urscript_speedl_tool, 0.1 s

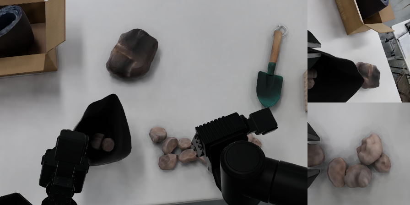R 127 1009 204, 0 100 0, 38 0 -92, 46. L -168 878 211, -3 65 76, 96 23 -15, 9. Camera 1031, 0 95 31, 100 0 0

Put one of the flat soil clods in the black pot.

speedl(in_tool([0.001, -0.008, 0.015, 0.02, 0.02, -0.02]), a=5) # right
rq_move(142) # right
speedl(in_tool([0.000, 0.000, 0.000, 0.00, 0.00, 0.00]), a=5) # left
rq_move(255) # left
